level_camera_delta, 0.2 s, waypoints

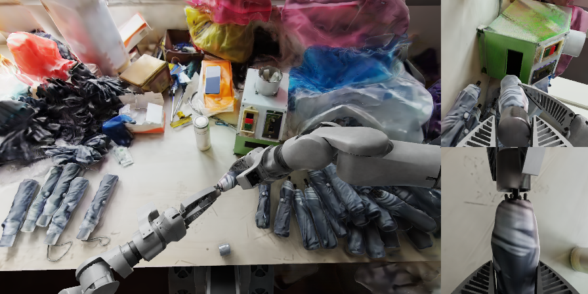R 64 634 240, -39 91 16, -53 -36 77, 45. L -23 615 169, 75 21 62, -1 -94 33, 38. Camera 798, 1 88 48, 100 -1 0

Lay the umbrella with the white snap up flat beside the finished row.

R500500500500500500455 L504500504500500500462
